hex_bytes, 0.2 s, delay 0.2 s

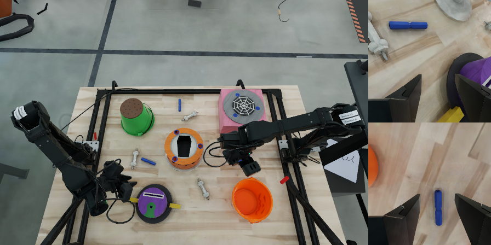R 214 842 232, -5 99 -11, -38 8 92, 39. L -236 849 142, 63 74 23, 70 -42 -57, 39. Camera 919, -2 90 44, 100 2 0

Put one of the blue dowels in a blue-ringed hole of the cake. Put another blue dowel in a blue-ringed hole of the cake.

78E81385782D7937AE7E982A7F48128517F177A814
